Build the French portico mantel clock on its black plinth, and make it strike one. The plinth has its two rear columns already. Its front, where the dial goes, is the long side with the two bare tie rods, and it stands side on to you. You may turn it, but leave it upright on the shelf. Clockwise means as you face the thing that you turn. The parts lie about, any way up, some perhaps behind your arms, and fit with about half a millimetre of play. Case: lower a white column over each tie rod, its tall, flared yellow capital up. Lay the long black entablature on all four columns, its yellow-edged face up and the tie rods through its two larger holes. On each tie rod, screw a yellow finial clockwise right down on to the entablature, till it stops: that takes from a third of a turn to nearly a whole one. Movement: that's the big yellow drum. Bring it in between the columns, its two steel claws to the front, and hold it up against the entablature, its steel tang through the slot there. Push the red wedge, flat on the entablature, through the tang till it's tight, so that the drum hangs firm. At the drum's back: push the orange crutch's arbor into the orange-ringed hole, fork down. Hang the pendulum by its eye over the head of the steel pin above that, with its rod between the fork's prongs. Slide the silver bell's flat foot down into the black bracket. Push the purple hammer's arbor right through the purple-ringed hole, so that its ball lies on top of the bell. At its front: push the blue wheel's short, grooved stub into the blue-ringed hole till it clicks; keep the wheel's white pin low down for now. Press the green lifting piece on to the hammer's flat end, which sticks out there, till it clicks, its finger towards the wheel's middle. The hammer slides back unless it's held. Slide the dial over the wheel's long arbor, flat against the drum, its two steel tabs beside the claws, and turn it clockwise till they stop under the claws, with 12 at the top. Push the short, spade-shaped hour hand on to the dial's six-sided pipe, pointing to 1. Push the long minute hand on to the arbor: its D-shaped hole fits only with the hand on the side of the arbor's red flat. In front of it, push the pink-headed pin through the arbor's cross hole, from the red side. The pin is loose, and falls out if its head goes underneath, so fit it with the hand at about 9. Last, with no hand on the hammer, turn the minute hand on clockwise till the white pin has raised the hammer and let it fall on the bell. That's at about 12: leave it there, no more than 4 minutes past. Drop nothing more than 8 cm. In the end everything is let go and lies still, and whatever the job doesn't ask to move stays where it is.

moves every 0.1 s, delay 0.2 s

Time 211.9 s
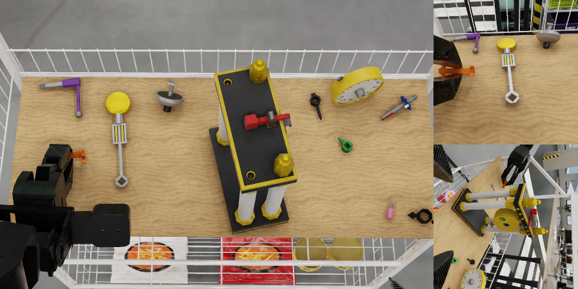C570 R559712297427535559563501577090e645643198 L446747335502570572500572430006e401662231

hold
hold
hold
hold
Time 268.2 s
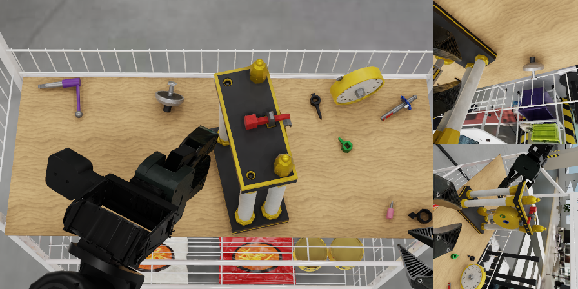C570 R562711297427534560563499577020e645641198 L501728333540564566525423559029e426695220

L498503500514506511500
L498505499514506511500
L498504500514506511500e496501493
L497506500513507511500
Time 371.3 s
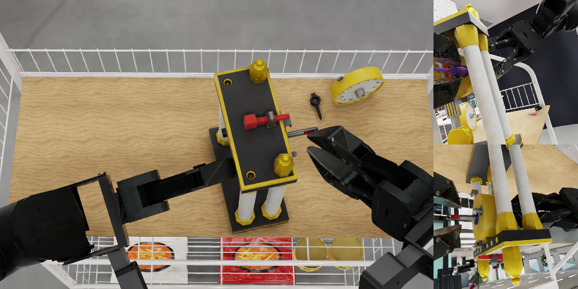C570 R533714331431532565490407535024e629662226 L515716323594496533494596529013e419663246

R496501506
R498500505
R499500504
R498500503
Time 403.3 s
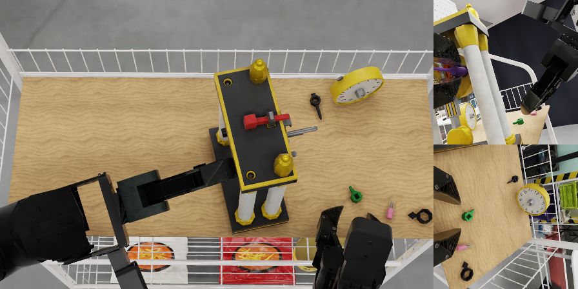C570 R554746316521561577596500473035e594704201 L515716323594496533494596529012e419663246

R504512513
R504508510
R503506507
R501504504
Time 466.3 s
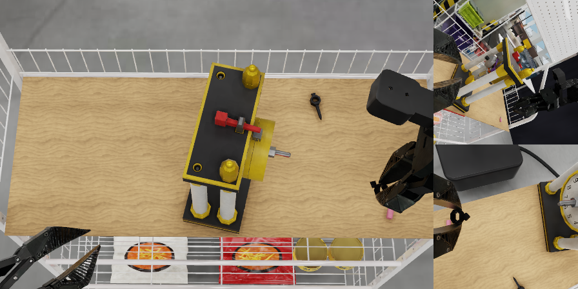C570 R559729318467594495529516594020e611634252 L465711295575520564552543426020e382646201

R486493504499507517490
R486492504500507517490
R486493504500508517490
R485493504499507517490
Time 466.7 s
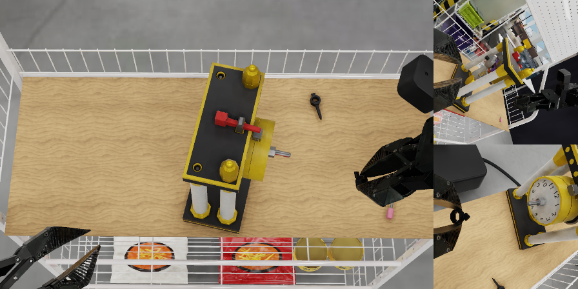C570 R552725320443582498533525591020e615639249 L465711295575520564552543426020e382646201

R486493503499507517490
R486493503499508517490
R487494503499508517490
R486493503499507517490e504523490
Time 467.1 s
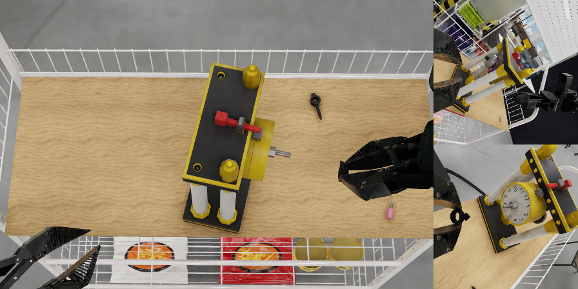C570 R545720321424565504535535587020e619645245 L465711295575520564552543426020e382646201

R487494503499507517490e503524490
R484494504500506515490
R485498503500505511490
R487498502499503508490
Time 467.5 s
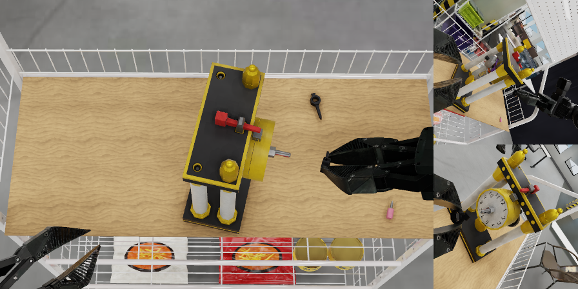C570 R538716323411544512534545583020e620653242 L465711295575520564552543426020e382646201

R489500501499497503490
R491500502500493501490
R492501504500493500490
R498503503500497499490
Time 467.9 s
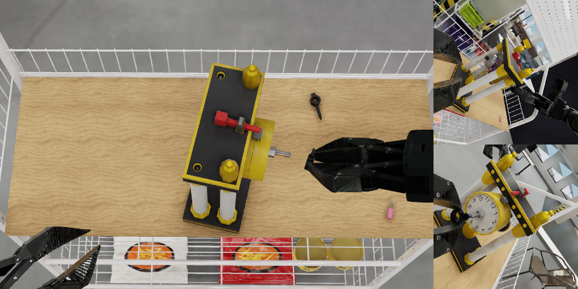C570 R533715323407536511529549582020e618656242 L465711295575520564552543426020e382646201

R497502502500497499490
R496502501500495499490
R493501502500494500490
R495501503500495500490
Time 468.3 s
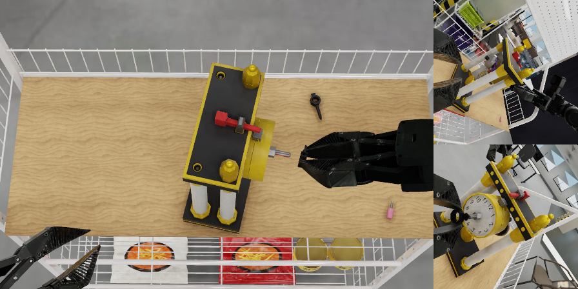C570 R530715324407536505523549584020e613656246 L465711295575520564552543426020e382646201

R498502502
R501502501
R501502500
hold
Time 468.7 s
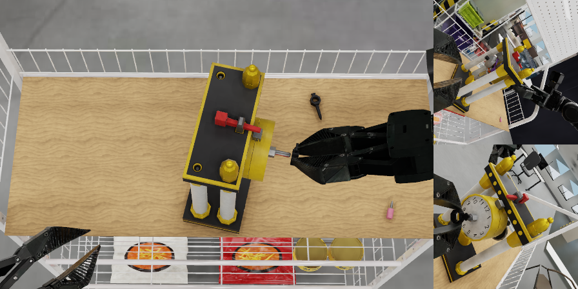C570 R528715325407536500518549585020e608657249 L465711295575520564552543426020e382646201

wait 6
R499500500501500502490
R498500501501501504490
R496501501
R494500501
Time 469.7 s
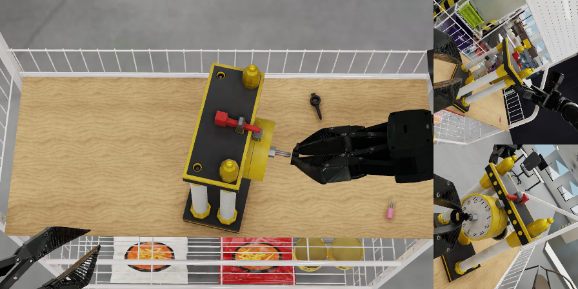C570 R528715325406534500518548586020e608657249 L465711295575520564552543426020e382646201

R493499502
R494499502
R494499503
R494499503
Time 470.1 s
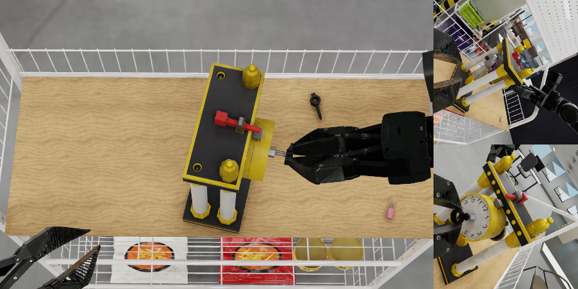C570 R526716325406533500517549586020e607658250 L465711295575520564552543426020e382646201

R494499502
R493499503
R494499502
R494498502
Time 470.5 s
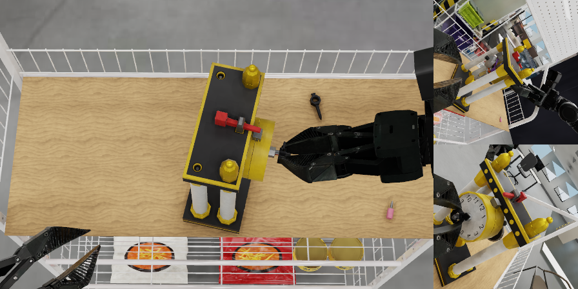C570 R524716325406533500517549585020e606659250 L465711295575520564552543426020e382646201

R493498503
R500500500
R500500500
hold
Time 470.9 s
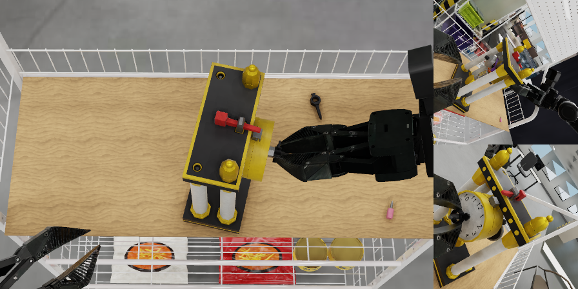C570 R523716326406533500518549585020e605659251 L465711295575520564552543426020e382646201

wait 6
R500498500
R501497500
R501497500
R501498501
R499498501
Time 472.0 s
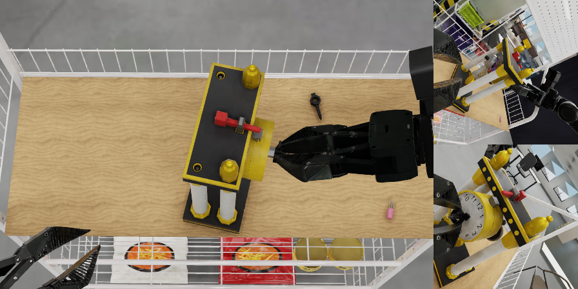C570 R523716326406533501518549585020e605659251 L465711295575520564552543426021e382646201

R498498502
R495498502
R492498502
R500500500
R500500500
R501500500
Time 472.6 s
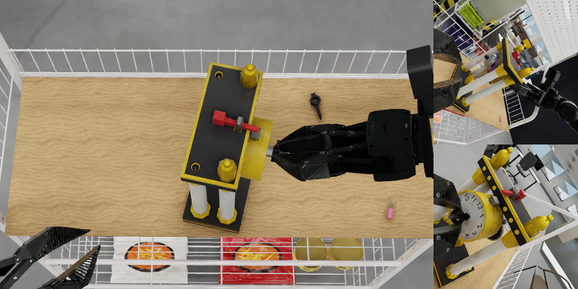C570 R522716326406533501518549585020e604659251 L465711295575520564552543426021e382646201

R500499500
R501499499
hold
hold
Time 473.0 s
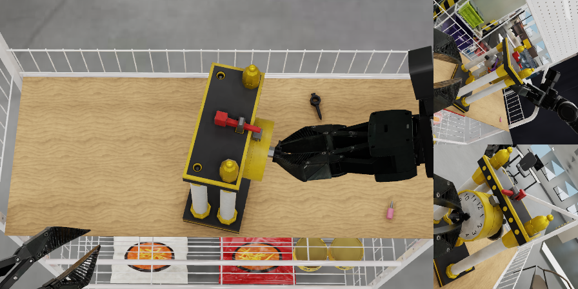C570 R523717326406533501518549585020e604659251 L465711295575520564552543426021e382646201

hold
hold
hold
hold
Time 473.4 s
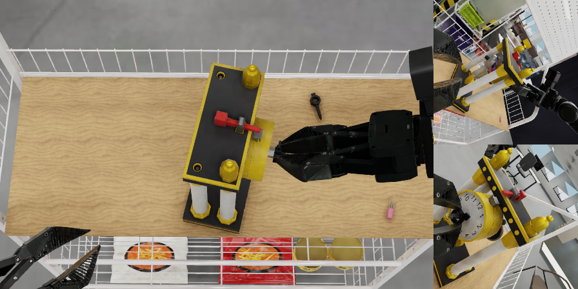C570 R523716326406533501518549585020e605659251 L465711295575520564552543426021e382646201

hold
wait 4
R501500500500501501490
R502500500
hold
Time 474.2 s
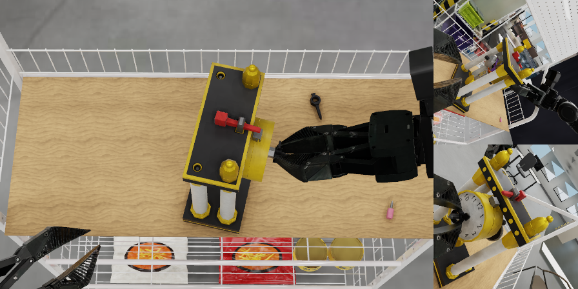C570 R523716326405533501518549585020e605659251 L465711295575520564552543426021e382646201

hold
R499500500
R498500501
R495500501
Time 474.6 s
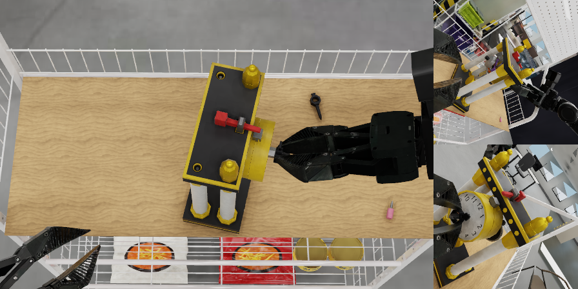C570 R523716326405532501518549585020e605659250 L465711295575520564552543426021e382646201

R493500502
R492500502
R500500500
R500500500
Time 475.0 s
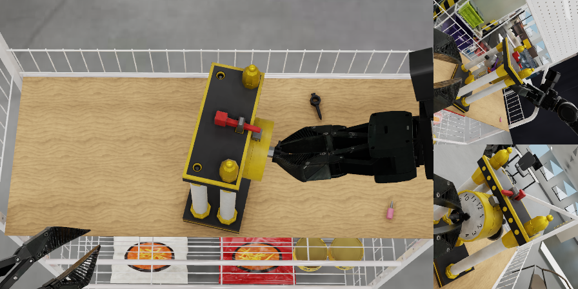C570 R522717326405532502518549585020e605659250 L465711295575520564552543426021e382646201

R500500500
hold
hold
hold
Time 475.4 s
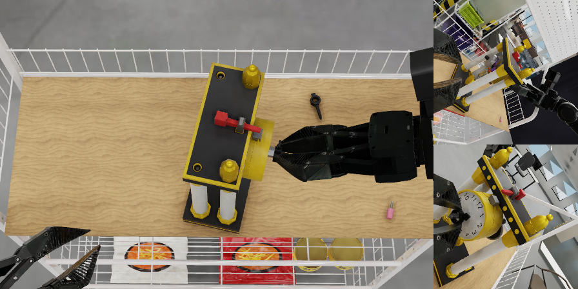C570 R523717326405532502518549585020e605660250 L465711295575520564552543426021e382646201

hold
hold
hold
hold
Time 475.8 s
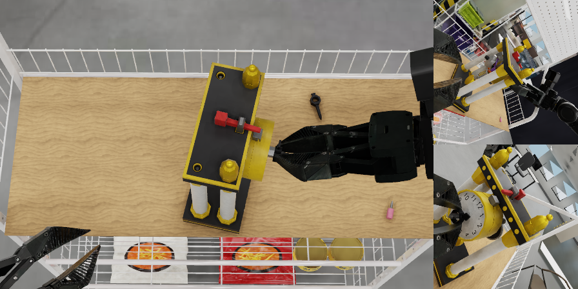C570 R523717326405532502518549585020e605660250 L465711295575520564552543426021e382646201

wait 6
R498499500
R497499500501500502490
R497499500
R498500501
R498500500
R498500500
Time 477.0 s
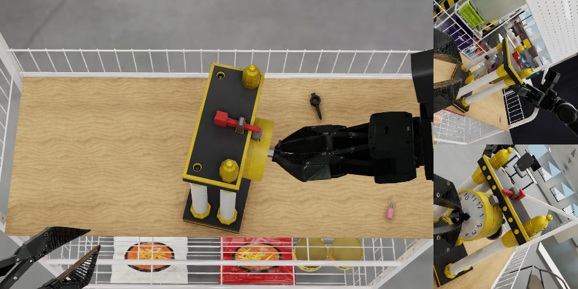C570 R523717326405531502517549586020e604660250 L465711295575520564552543426021e382646201

R497500499
R497500498
R498499499
R498498499
R498498499
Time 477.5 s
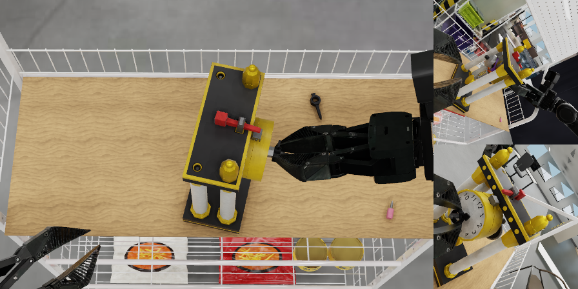C570 R522717326405531502518549586020e604660250 L465711295575520564552543426021e382646201

R498498500
R498499500
R498499500
R498499500
R498499500
R498499500
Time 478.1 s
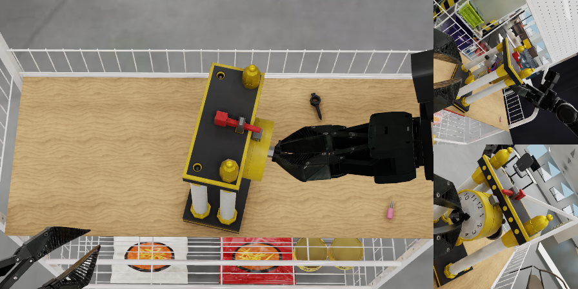C570 R522717326405531502518549586020e604660250 L465711295575520564552543426021e382646201

R498499499
R498499499
R498499500
R498499500
R498499500
R498499499
R498499499
R497499500
R496499501
R493499501
R500500500
R500500500
R501500500
R500499500
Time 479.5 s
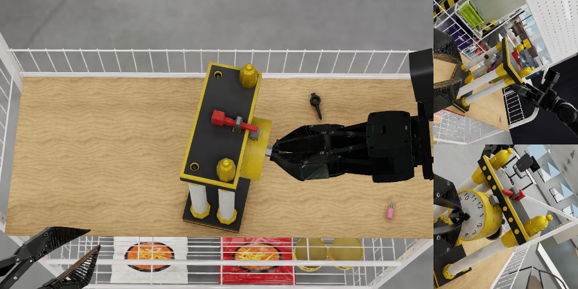C570 R522717326405530502517549586020e604660250 L465711295575520564552543426021e382646201

R501499499
R501499499
hold
hold
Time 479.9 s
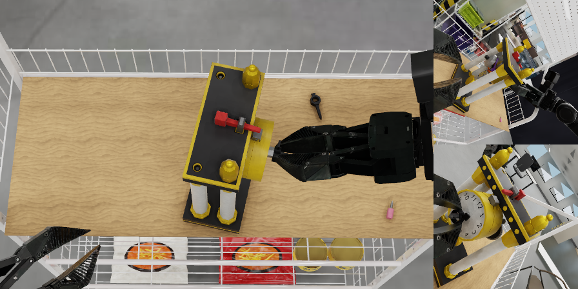C570 R523717326405531502517549586020e604660250 L465711295575520564552543426021e382646201

hold
hold
hold
hold
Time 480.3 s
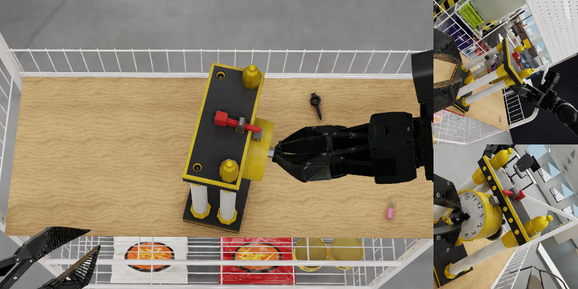C570 R523717326405530502517549586020e604660250 L465711295575520564552543426021e382646201

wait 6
R500499500
R499498501500501501490
R500499502
R500501502
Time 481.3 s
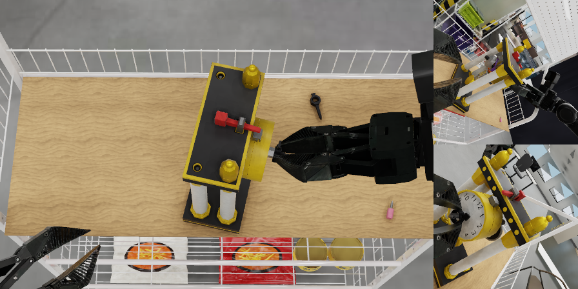C570 R523717326405530502517549585020e605660250 L465711295575520564552543426021e382646201

R499501501
R499502500
R499502499
R499501498
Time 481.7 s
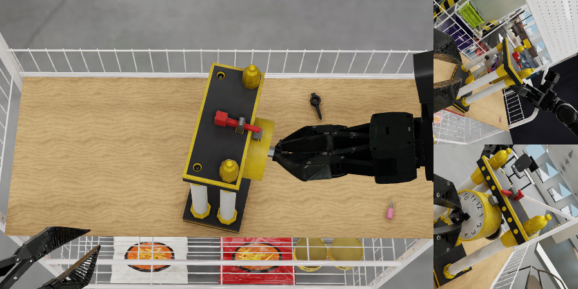C570 R523716326404529502517549585020e605661250 L465711295575520564552543426021e382646201

R499500498
R499499498
R499499500
R500499501
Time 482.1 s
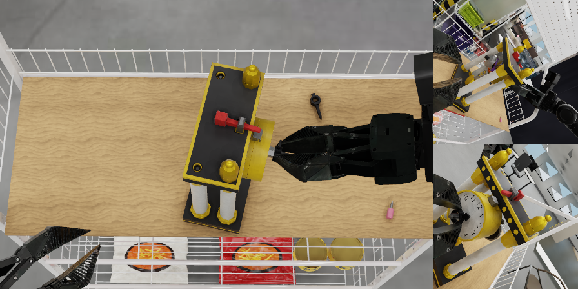C570 R523716326404529503518549585020e605661250 L465711295575520564552543426021e382646201

R500500502
R500501501
hold
R499501500
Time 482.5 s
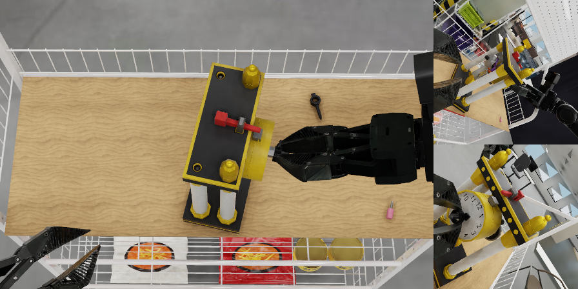C570 R523716326404529503517549585020e605661250 L465711295575520564552543426021e382646201

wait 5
R499500500
R498499500
R496499501
R493499501
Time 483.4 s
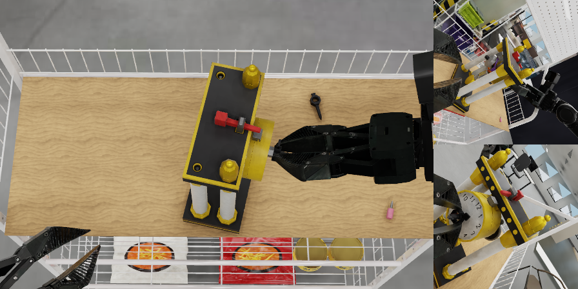C570 R522716326404529503518549585020e605661250 L465711295575520564552543426021e382646201

R492499501
R500500500
R500500500
R501500500
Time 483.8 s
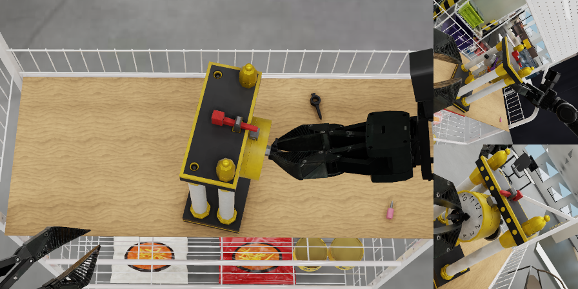C570 R521716327404529503517549585020e604660250 L465711295575520564552543426021e382646201

hold
R502501500
R502501500
R502501500
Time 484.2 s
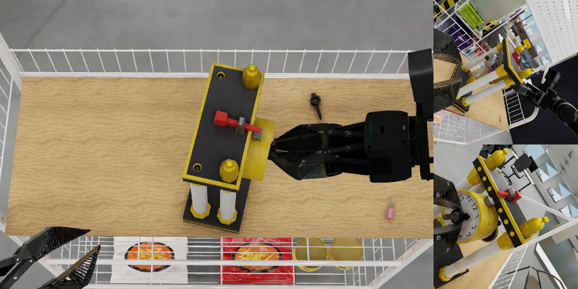C570 R521716327404529502517549586020e604660250 L465711295575520564552543426021e382646201

R503501500
R502502501
R500503502
R498502501
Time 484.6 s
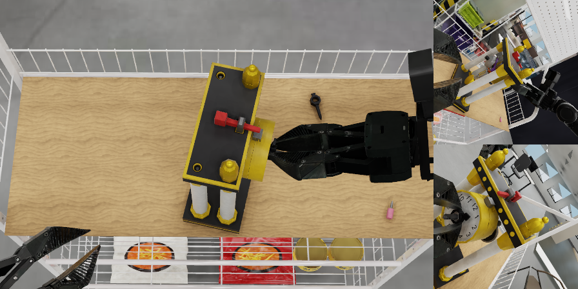C570 R521716327404529503517549586020e604660250 L465711295575520564552543426021e382646201

R497502501
R498502501
hold
R500500500
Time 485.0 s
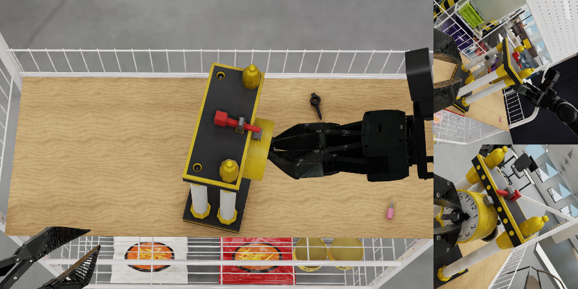C570 R520716327404529503517549585020e603661251 L465711295575520564552543426021e382646201

hold
hold
hold
hold
